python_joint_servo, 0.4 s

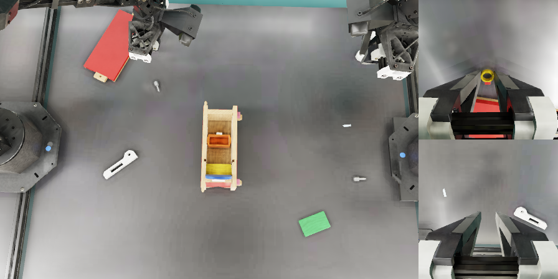R joints -49 -22 39 10 65 -53, 175 -270 152, -1 21 -98, 100 1 -1, 17. L joints 42 20 19 0 51 54, 262 172 12, 1 0 -100, -98 22 -1, 15. Camera -173 14 812, 25 2 -97, 3 -100 -1
right.servo_j([-0.854, -0.381, 0.680, 0.179, 1.142, -0.925])
right.gripper.move(0.017)
left.servo_j([0.728, 0.343, 0.331, -0.002, 0.887, 0.950])
left.gripper.move(0.015)

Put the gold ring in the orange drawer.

right.gripper.move(0.018)
left.servo_j([0.708, 0.318, 0.300, -0.002, 0.947, 0.931])
left.gripper.move(0.000)
